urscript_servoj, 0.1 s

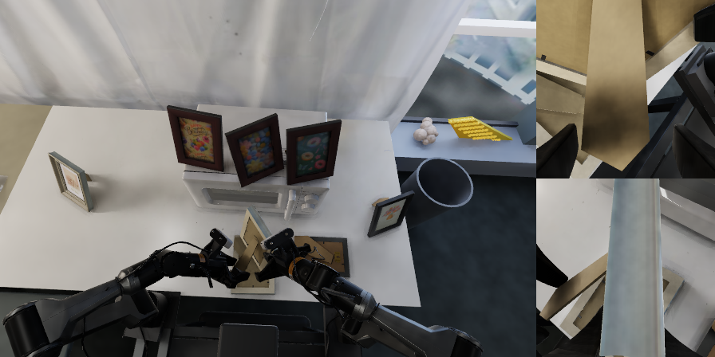R joints 59 62 -41 -7 36 34, 153 -50 200, 36 49 -79, 56 -79 -23, 21. L joints -43 65 -28 -51 31 23, 114 40 156, 8 -70 -71, -57 -62 54, 67. Camera 4 -38 992, 43 1 -90, 7 -100 2
servoj([1.0367, 1.0902, -0.7201, -0.1294, 0.6317, 0.5960]) # right
rq_move(201) # right
servoj([-0.7489, 1.1328, -0.4958, -0.8891, 0.5453, 0.4058]) # left
rq_move(84) # left

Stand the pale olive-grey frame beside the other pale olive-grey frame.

servoj([1.0381, 1.0768, -0.7154, -0.1214, 0.6110, 0.5876]) # right
rq_move(255) # right
servoj([-0.7491, 1.1205, -0.4920, -0.8646, 0.5415, 0.3857]) # left
rq_move(83) # left
